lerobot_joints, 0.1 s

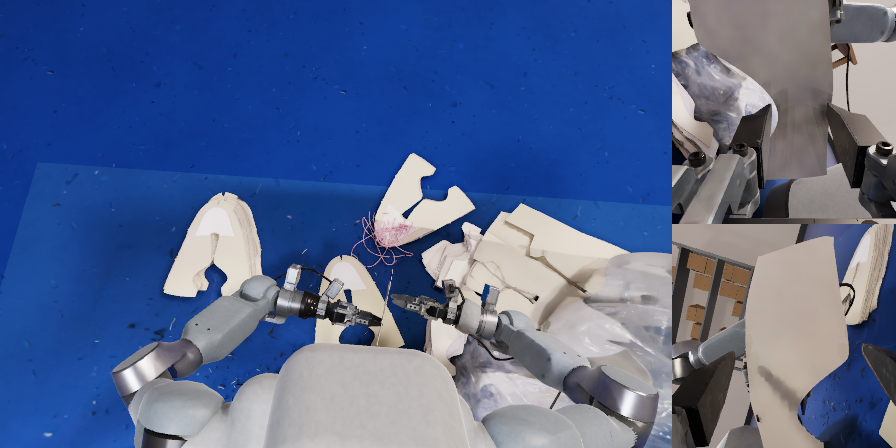R joints -43 42 -47 61 93 -8 -73, 307 -106 226, 18 98 1, 34 -5 -94, 84. L joints 51 -61 24 -63 -57 21 70, 250 -70 220, -16 -99 0, -44 7 90, 35. Camera 61 27 1447, 33 2 -94, 7 -100 1
{"right_j1.pos": -42.5, "right_j2.pos": 41.9, "right_j3.pos": -46.9, "right_j4.pos": 61.4, "right_j5.pos": 92.7, "right_j6.pos": -7.6, "right_j7.pos": -73.2, "right_grip.pos": 83, "left_j1.pos": 51.3, "left_j2.pos": -61.4, "left_j3.pos": 23.6, "left_j4.pos": -63.3, "left_j5.pos": -56.7, "left_j6.pos": 20.5, "left_j7.pos": 69.9, "left_grip.pos": 34}

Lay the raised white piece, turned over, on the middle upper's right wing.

{"right_j1.pos": -39.3, "right_j2.pos": 34.3, "right_j3.pos": -47.8, "right_j4.pos": 66.1, "right_j5.pos": 85.9, "right_j6.pos": -7.7, "right_j7.pos": -69.4, "right_grip.pos": 87, "left_j1.pos": 53.8, "left_j2.pos": -59.1, "left_j3.pos": 22.1, "left_j4.pos": -69.5, "left_j5.pos": -58.1, "left_j6.pos": 24.1, "left_j7.pos": 60.9, "left_grip.pos": 32}
